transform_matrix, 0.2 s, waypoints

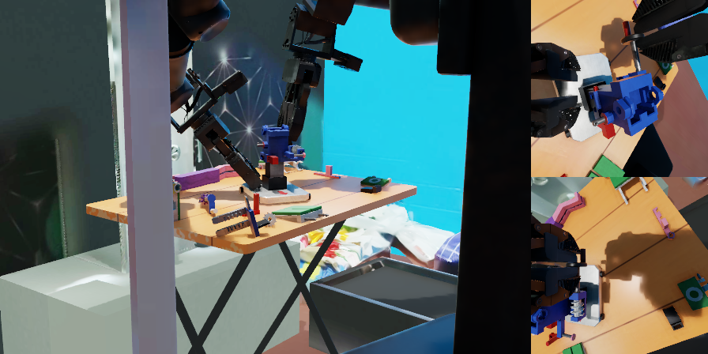R 421 -57 114, 8 20 -98, -95 30 -2, 7. L 402 43 31, -35 -55 -76, -84 55 -1, 22. Camera -696 858 311, 78 -60 -20, -61 -79 0
right matrix: -0.290 -0.954 0.080 0.421 -0.933 0.300 0.200 -0.057 -0.215 -0.016 -0.977 0.114; gripper: 0.007
left matrix: -0.421 -0.836 -0.352 0.402 -0.627 0.549 -0.553 0.043 0.656 -0.013 -0.755 0.031; gripper: 0.022

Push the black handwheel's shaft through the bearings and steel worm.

right matrix: -0.290 -0.954 0.079 0.417 -0.931 0.300 0.205 -0.054 -0.219 -0.014 -0.976 0.115; gripper: 0.000
left matrix: -0.416 -0.840 -0.348 0.400 -0.639 0.542 -0.545 0.046 0.647 -0.004 -0.762 0.025; gripper: 0.020
